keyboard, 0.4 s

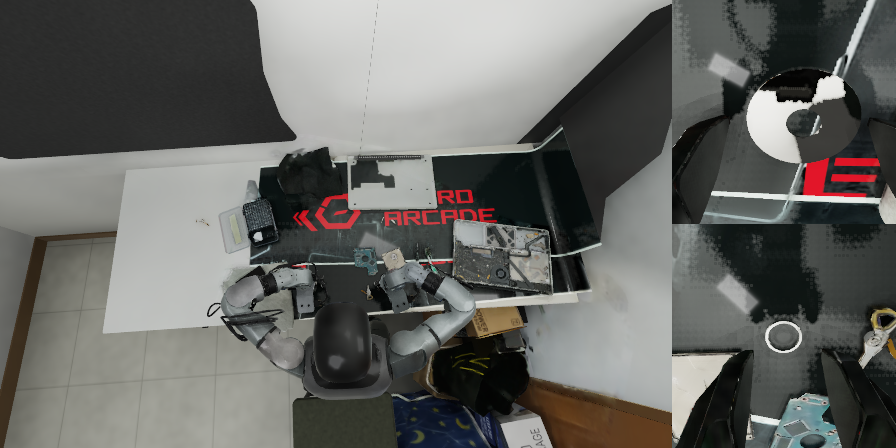R 155 1064 133, 0 100 0, -94 0 -33, 36. L -103 1083 137, 0 100 1, -100 0 -6, 78. Camera 1096, -1 95 31, 100 1 0

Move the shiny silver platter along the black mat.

R> a1 r1 s1 L> x1
